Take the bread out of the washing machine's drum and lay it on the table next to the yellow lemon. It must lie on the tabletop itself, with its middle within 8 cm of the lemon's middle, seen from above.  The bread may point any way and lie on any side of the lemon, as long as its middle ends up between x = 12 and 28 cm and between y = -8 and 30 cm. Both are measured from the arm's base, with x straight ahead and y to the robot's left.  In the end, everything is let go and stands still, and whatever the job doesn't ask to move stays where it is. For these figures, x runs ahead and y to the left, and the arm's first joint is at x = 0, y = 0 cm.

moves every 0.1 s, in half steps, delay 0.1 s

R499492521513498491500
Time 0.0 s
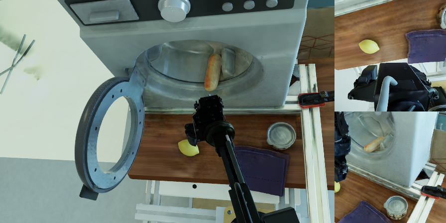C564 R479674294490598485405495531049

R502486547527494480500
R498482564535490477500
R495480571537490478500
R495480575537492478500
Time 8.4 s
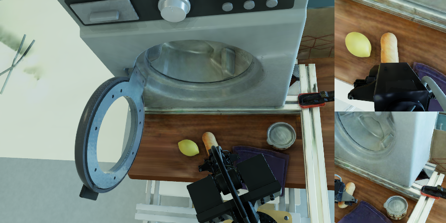C564 R481703293487587547404500472029

hold
hold
hold
hold
hold
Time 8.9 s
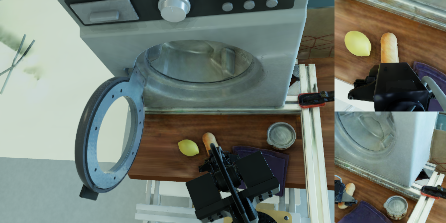C564 R481703293486587547404500472029

hold
hold
R502500501500500500514
R502500501500500500510
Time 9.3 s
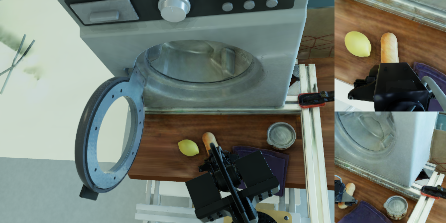C564 R481703294486587547404500472030

R500500500500500500506
hold
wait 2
R500480500
R500460500
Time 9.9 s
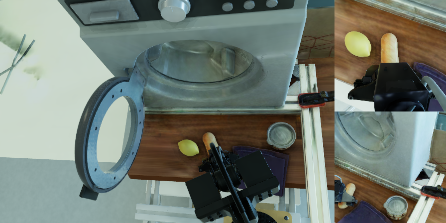C564 R481703294486587547404500472038

R499434502
R498416504
R499416506505500503511
R497424510505500503511
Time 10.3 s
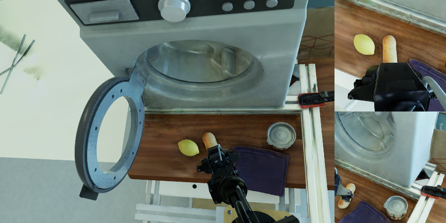C564 R482691291487589544404500472040

R497456505504500502506
R500482504
hold
hold
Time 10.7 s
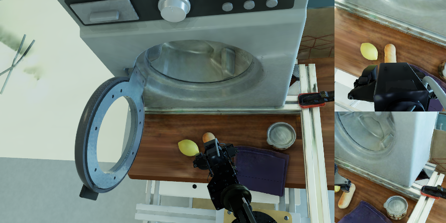C564 R481684293486587546404500471048

hold
hold
hold
hold
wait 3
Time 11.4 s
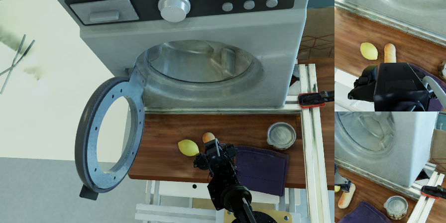C564 R481684292486588546404500471048

hold
hold
hold
hold
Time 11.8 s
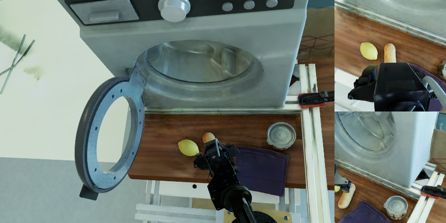C564 R481684292486588546404500471048

done
